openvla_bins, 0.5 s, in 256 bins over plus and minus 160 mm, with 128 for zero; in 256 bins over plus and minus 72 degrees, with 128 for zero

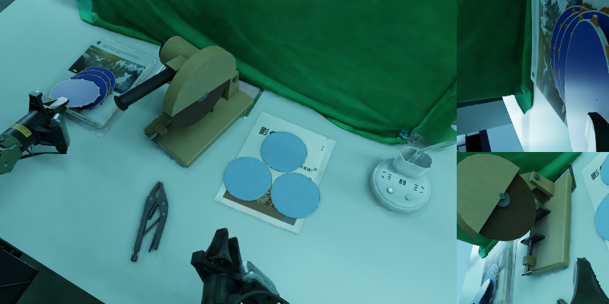R -2 156 649, 9 -70 71, 52 64 56, 26. L -409 -122 910, 34 -63 70, -12 71 69, 3. Camera 829, 1 -47 -88

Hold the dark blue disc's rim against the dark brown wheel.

46 88 180 127 65 146 66 179 145 91 126 146 147 0
